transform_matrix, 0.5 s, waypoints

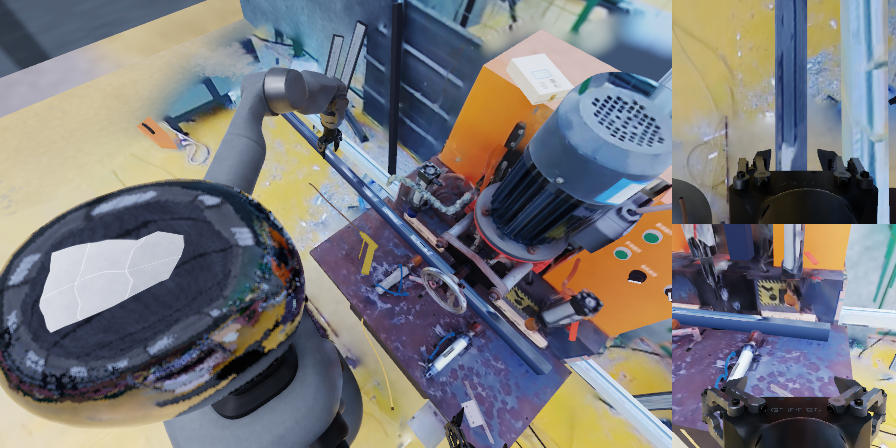R 305 -326 168, 79 24 -57, 28 -96 -2, 102. L 501 629 22, 0 8 -100, 100 9 1, 57. Camera 52 -110 1016, 26 40 -88, 84 -54 0
right matrix: 0.549 0.283 0.786 0.305 0.148 -0.959 0.242 -0.326 0.822 -0.016 -0.569 0.168; gripper: 0.102
left matrix: -0.092 0.996 0.002 0.501 0.993 0.092 0.076 0.629 0.075 0.009 -0.997 0.022; gripper: 0.057

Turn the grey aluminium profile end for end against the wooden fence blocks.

left matrix: -0.094 0.996 -0.005 0.497 0.993 0.094 0.075 0.633 0.075 0.002 -0.997 0.019; gripper: 0.058
